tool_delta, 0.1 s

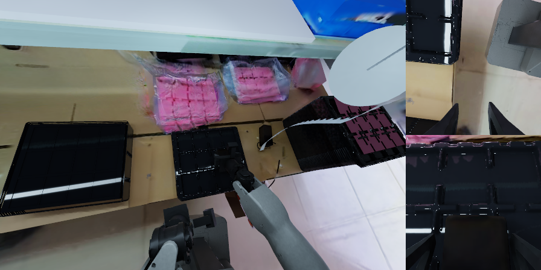R 236 673 169, -11 75 65, 99 1 15, 81. L 34 543 -86, 14 99 3, 24 0 -97, 32. Base. Camera 739, 18 91 37, 98 -19 0

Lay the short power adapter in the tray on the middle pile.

R511498490501503499502 L500500500500500500502 B500500500
